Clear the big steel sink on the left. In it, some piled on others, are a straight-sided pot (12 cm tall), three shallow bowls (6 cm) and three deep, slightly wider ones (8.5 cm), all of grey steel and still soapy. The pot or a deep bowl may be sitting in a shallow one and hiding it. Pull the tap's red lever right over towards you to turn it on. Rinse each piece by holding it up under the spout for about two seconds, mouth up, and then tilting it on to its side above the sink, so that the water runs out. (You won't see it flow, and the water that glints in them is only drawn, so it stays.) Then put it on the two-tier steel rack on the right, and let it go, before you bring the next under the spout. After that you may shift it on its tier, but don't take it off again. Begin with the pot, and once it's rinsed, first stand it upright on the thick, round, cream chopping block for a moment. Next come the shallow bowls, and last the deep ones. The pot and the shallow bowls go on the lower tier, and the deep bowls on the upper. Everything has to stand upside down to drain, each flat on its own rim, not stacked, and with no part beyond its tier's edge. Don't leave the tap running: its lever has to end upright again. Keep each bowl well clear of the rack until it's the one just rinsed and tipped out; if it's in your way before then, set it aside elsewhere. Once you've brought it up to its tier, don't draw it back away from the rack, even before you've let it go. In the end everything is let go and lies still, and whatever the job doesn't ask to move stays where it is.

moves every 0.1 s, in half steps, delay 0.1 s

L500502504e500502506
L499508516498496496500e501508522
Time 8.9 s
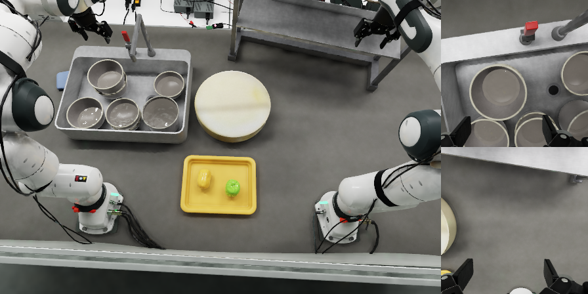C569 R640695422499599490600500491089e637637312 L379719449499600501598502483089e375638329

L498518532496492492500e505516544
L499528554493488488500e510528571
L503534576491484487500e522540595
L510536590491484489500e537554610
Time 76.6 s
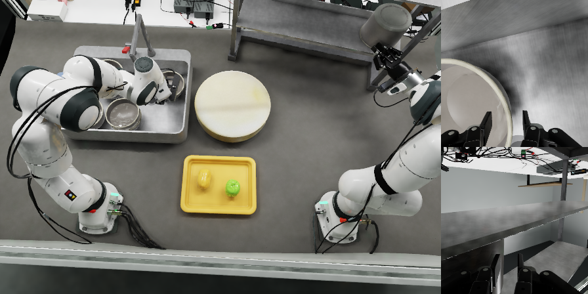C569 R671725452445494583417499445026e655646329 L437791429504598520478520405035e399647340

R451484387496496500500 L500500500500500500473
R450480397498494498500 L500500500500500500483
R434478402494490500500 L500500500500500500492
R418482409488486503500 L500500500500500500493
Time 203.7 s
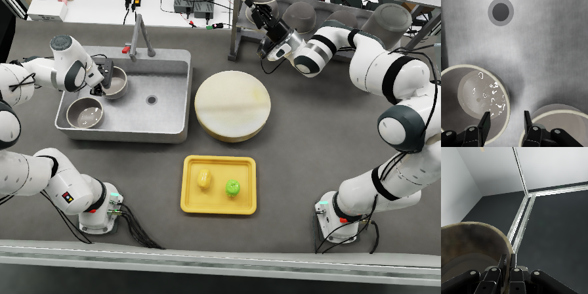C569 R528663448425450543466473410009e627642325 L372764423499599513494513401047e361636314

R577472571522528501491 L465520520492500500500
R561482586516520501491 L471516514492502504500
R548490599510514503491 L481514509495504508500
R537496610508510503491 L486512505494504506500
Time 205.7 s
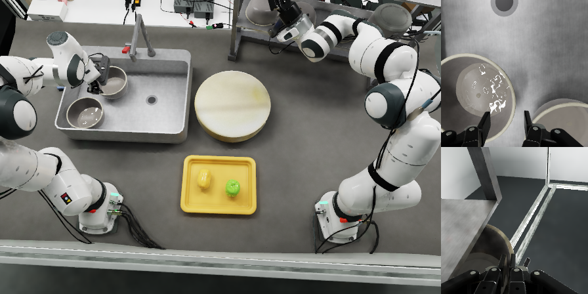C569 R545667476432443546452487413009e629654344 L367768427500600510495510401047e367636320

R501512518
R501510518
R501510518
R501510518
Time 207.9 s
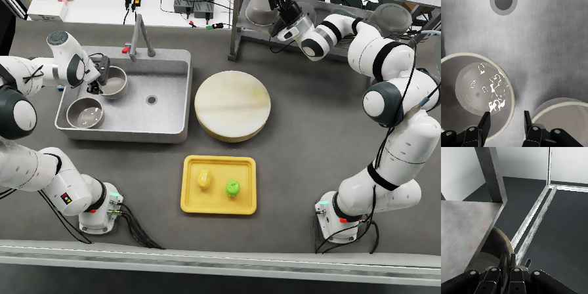C569 R546669478432443546452487413014e629655346 L367768426499600509496509401047e368636321

R498498500498500500507 L504572506
R511514491491500489500 L501578510
R525532482485502479500 L497578512
R534536468484504471500 L495572512
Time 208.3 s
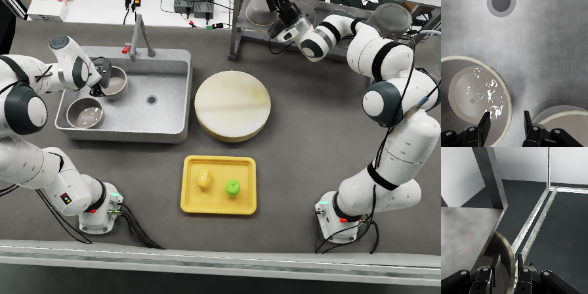C569 R545672479430446547452485413026e629655346 L368774426502600508496508400047e373637325

R539528449484506467500 L495566512
R535508426488514465500 L491560513
R530490406494520462500 L487556513
R523478392498526462500 L485542515
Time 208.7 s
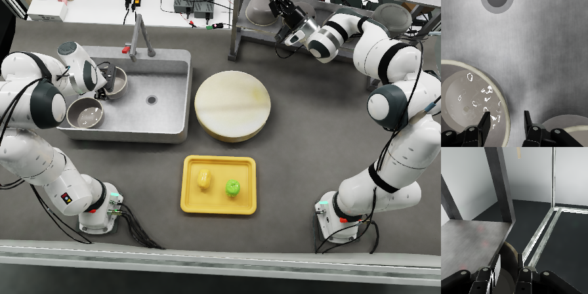C569 R549678477425461554447486416026e629650340 L370781426501600508496508400047e381639331

R519474387504528462500 L483530515
R514470401502528466500 L485520515
R509468419500528472500 L487516513
R497454450495528476500 L489516513
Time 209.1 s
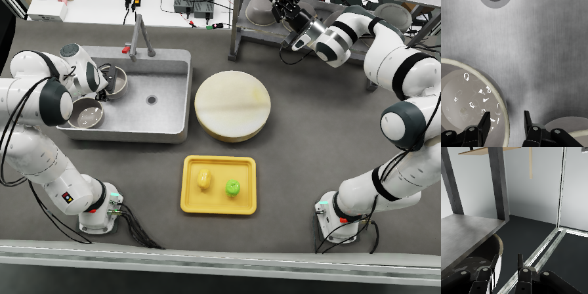C569 R550674467425475562437495422026e629641324 L369784426500600508495508400047e383641333

R486442473491528477500 L489516511
R481436491491526481500 L491516511
R478432505491524483500 L491516511
R488446525493520488500 L491516511
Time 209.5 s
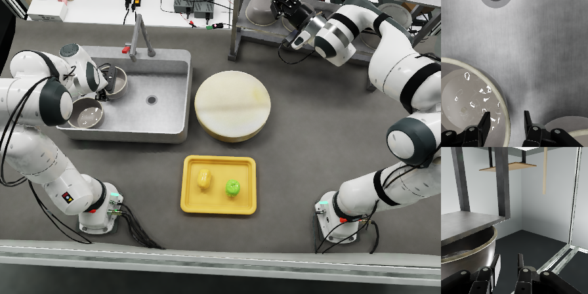C569 R547667463431488571428499430026e628638314 L369784426500600508495508400047e383641333

R497462542496516492500 L491516511
R508482562498512496500 L491516511
R513500579498508498500 L491516509
R511510583 L490514507
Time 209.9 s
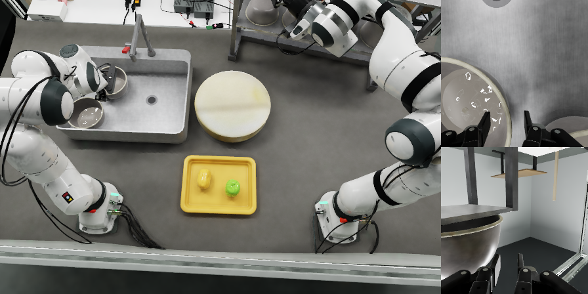C569 R547660468436493576423500436026e627639316 L368785427500600509495509401047e384641334

R513510579 L494508504
R512506569 L498502504
R511500555
R511496541 L502496502
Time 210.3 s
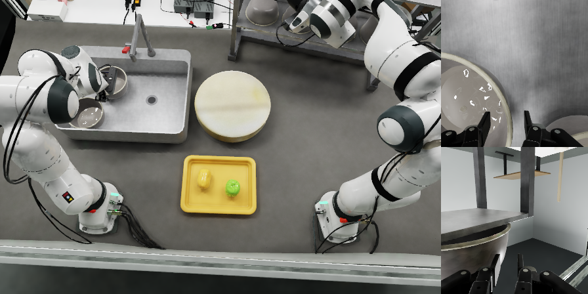C569 R549662479437494577423500436026e626642325 L367787428499600509495509401047e386642336

R508494532 L502496500
R507494524 L502496500
R507494520 L502496500
R507494520 L502496500
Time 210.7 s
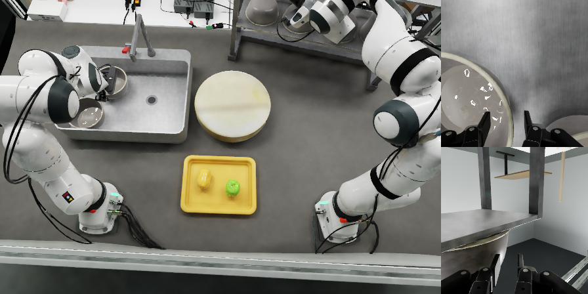C569 R550662483437494577423500437026e626644329 L367787428499600509495509401047e386642336

R507494522 L504496500
R507496522 L504496500
R507496516 L504496500
R505496512 L502496500
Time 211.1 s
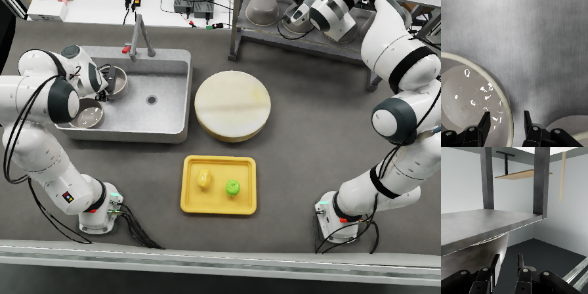C569 R550662486437494577423500437026e626645331 L367787428499600509495509401047e386642336

R504496506 L502496500
R504496504 L502496500
R504496502 L502496498
R504496502 L502496498
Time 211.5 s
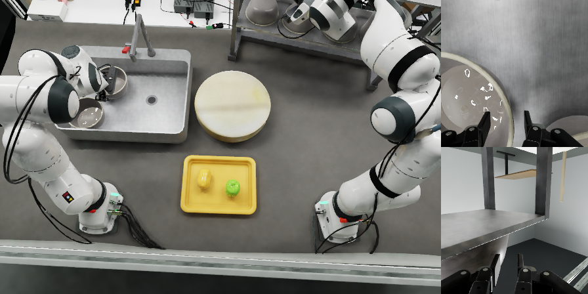C569 R551662487437494577423500437026e626646332 L367786428499600509495509401047e386642336

R504496502 L502496498
R504496502 L502496498
R502496500 L502496498
L502496498
L502496498
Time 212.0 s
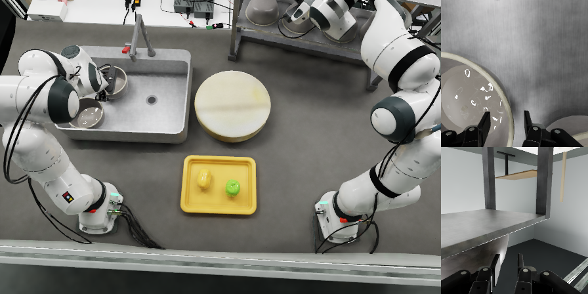C569 R551662487437494577423500437026e626646332 L367786428499600509495509401047e386642336

L502496498
L502496498
L502496498
L502496498
L502496498
L502496498
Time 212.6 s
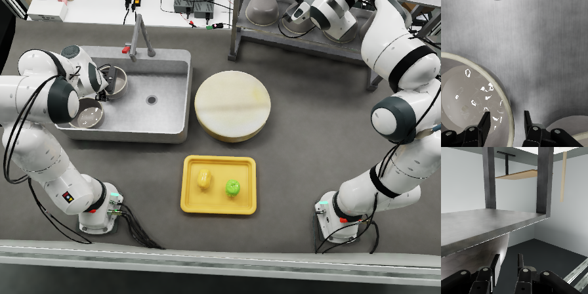C569 R551661487437494577422500437026e626646332 L367786428499600509495509401047e386642336

hold
hold
L502502496
L500502494
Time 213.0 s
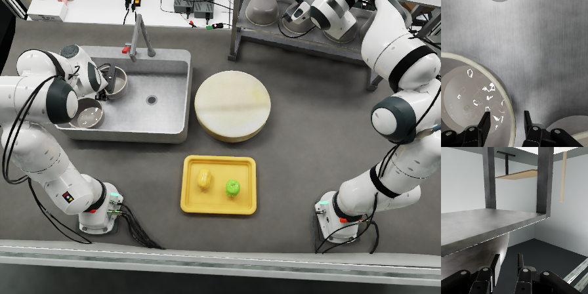C569 R551661487437494577422500437026e626646332 L367786428499600510495510401047e385642336

L500502494
R492502470 L500502494498500498460
R484502441 L502502494498500498460
R484502429 L502502494498502498460
R482502407498498502500 L502502494498502500470
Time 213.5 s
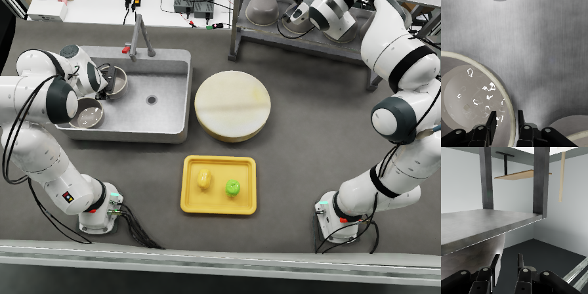C569 R549662485436494577423500436026e626645331 L367786428499600510496510401024e385642336

R481502393496498502500 L504502494498502500485
R483502391496498504500 L504504494498500500493
R477510389489494509500 L504504494498500500493
R473518389483490511500 L504504494498500500493
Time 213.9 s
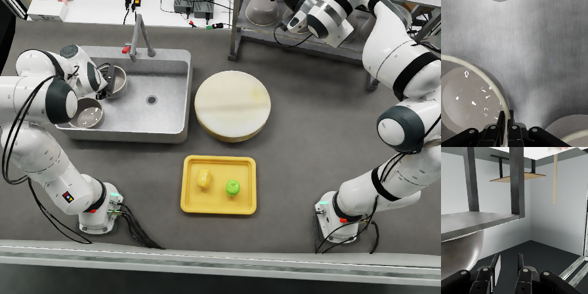C569 R544662474434496575425497434026e626642324 L367785428500599510495510401008e385642335

R480516411483492513500 L504504494
R477522419477486515500 L505478492
R471526424471482520500 L509452489498502500493
R461532424465476522500 L521436483498506500493
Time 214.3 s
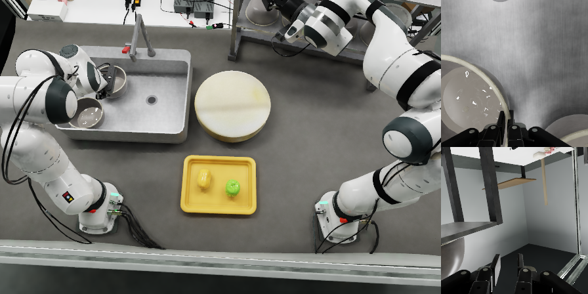C569 R539665464431500572429486431026e626639317 L367785429499599510495510401008e384641334

R455536423461472524500 L535428476498510498493
R453538421461472524500 L558436462498516496493
R453538421459472525500 L573448449500522496493
R455536423461474522500 L583454443500526496493
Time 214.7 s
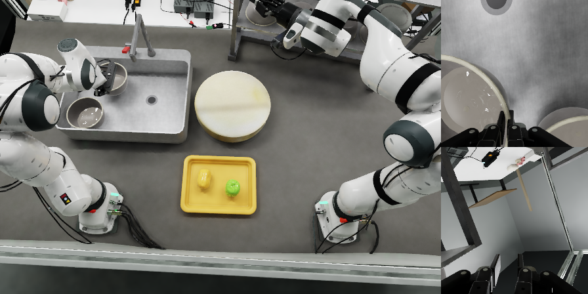C569 R531670456422505562440465428026e626639315 L371776426499600509489509401008e376638327

R457532425461474522500 L587458443500528496493
R470524436471480518500 L571464454500522498493
R472522438471480518500 L566454462500520500493
R472524438471478518500 L562446466500518502493
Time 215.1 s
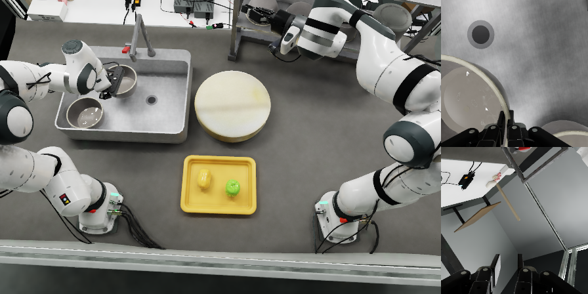C569 R524675449415507552453446430026e625639315 L383771419503600508476509403008e365636318

R474522443473480516500 L550446473502516504493
R472524444473480516500 L549436475502514504493
R471526446471480518500 L545428475502514504493
R471526448473480518500 L539426478502512504493
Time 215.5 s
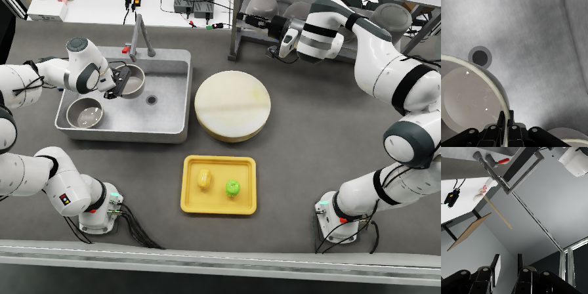C569 R520678444410507543464434434026e625639315 L392763415504600508466509406008e359636312

R467530448471480518500 L537418482502512504493
R465532448469478518500 L533412486502512506493
R467530452471480516500 L528418492502510508493
R463532450469478518500 L530418492504510508493
